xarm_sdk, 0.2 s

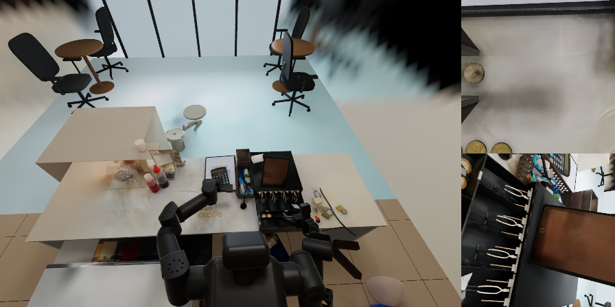R 366 -321 162, 81 23 -55, 28 -96 1, 107. L 513 137 29, 0 0 -100, -100 -1 0, 44. Camera -89 47 1243, 64 -2 -77, -4 -100 0
right.set_servo_cartesian([365.8, -320.5, 162.3, 179.1, -56.9, 17.1])
right.set_gripper_position(850)
left.set_servo_cartesian([512.7, 137.0, 28.7, 179.8, -0.3, -89.2])
left.set_gripper_position(351)

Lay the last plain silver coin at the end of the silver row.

left.set_servo_cartesian([498.7, 170.9, 58.8, 179.8, -0.3, -89.3])
left.set_gripper_position(600)
